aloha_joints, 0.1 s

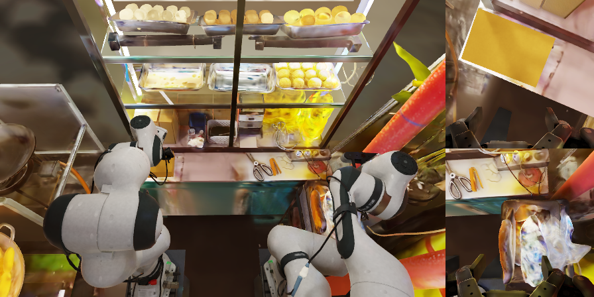R joints -18 -64 -27 -165 -19 114 -23, 228 -472 309, 23 -1 -97, -8 -100 -1, 81. L joints 29 -17 -31 -155 -12 144 -15, 414 278 180, 8 3 -100, 37 -93 0, 89. Camera -162 -3 1203, 54 -1 -84, -1 -100 1
[0.498, -0.303, -0.541, -2.709, -0.210, 2.511, -0.258, 0.99, -0.315, -1.116, -0.469, -2.881, -0.330, 1.997, -0.395, 0.91]

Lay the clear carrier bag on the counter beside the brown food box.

[0.410, -0.565, -0.412, -2.829, -0.293, 2.466, -0.031, 1.00, -0.380, -1.019, -0.571, -2.855, -0.427, 1.996, -0.487, 0.86]
